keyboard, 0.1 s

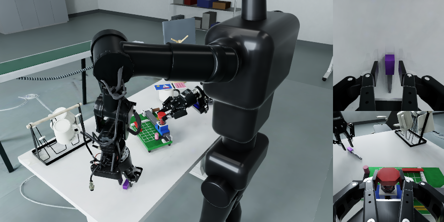R -21 586 930, -82 39 -42, -46 -2 89, 43. L -145 677 638, 5 98 21, -97 0 25, 37. Camera 704, 0 52 86, 100 0 0

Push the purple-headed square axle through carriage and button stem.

R> x43 L> f3 x1
